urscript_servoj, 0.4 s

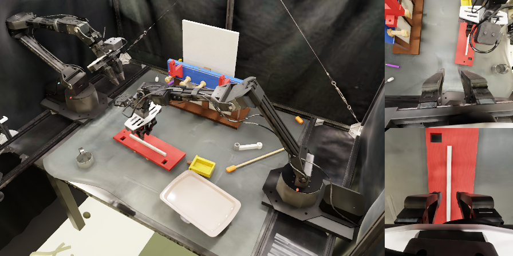R joints 6 40 -29 -2 70 13, -61 91 72, 2 15 -99, 100 -10 1, 25. L joints 8 -55 52 -1 58 2, 32 261 207, 5 -57 -82, -99 -11 2, 30. Camera -682 -461 855, 64 36 -68, 49 -87 0
servoj([0.1050, 0.6983, -0.5034, -0.0293, 1.2244, 0.2270]) # right
rq_move(150) # right
servoj([0.1397, -0.9545, 0.9003, -0.0236, 1.0056, 0.0400]) # left
rq_move(128) # left

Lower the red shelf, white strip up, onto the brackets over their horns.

servoj([0.1020, 0.7180, -0.4782, -0.0310, 1.1932, 0.2352]) # right
rq_move(147) # right
rq_move(125) # left
